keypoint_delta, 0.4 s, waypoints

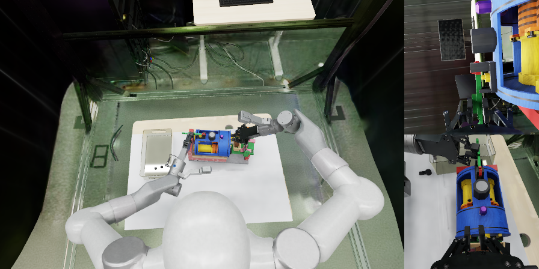R 124 996 464, -76 65 6, 7 0 100, 13. L -73 1023 488, 34 1 94, -3 100 0, 14. Camera 1229, -2 90 43, 100 2 0

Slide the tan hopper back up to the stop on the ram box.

R500500500500500504499500495 L499501500501510500501486500
